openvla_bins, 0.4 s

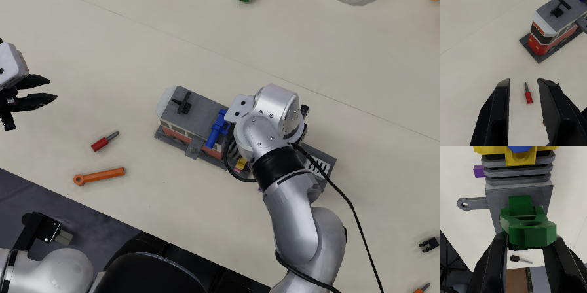R 111 0 793, 21 31 93, 47 -87 18, 26. L -265 -86 735, 65 -16 74, 46 86 -22, 24. Camera 946, 0 -25 -97

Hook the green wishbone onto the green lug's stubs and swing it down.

124 127 130 130 123 129 74 128 128 128 128 128 128 75
